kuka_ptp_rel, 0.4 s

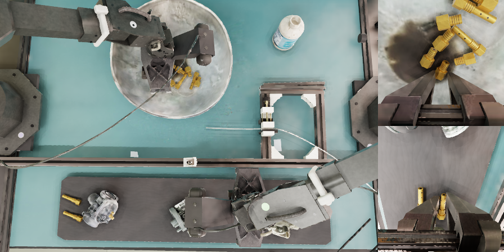R joints 28 20 11 1 59 28, -199 -107 32, 1 -2 -100, 100 1 1, 6. L joints 16 21 18 -1 51 13, 112 86 15, 0 0 -100, -100 -8 0, 16. Camera -164 11 793, 18 1 -98, 2 -100 0

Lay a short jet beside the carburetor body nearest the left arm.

R: PTP_REL {A1 -0.12, A2 -0.09, A3 0.12, A4 0.09, A5 -0.11, A6 -0.16}
R: GRIP(20.5)
L: PTP_REL {A1 0.01, A2 -0.09, A3 0.11, A4 -0.04, A5 -0.12, A6 0.03}
L: GRIP(0.0)
